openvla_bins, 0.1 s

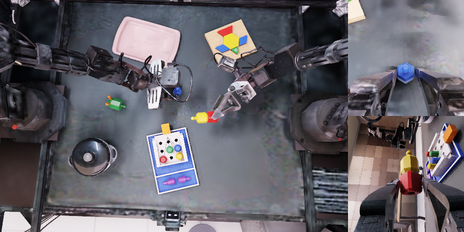R 112 -1 595, -82 57 -4, -4 1 100, 31. L 9 -83 709, 71 15 69, -5 99 -16, 30. Camera 708, 0 -15 -99

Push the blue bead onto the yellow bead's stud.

127 123 129 134 123 128 77 129 128 128 128 128 128 49
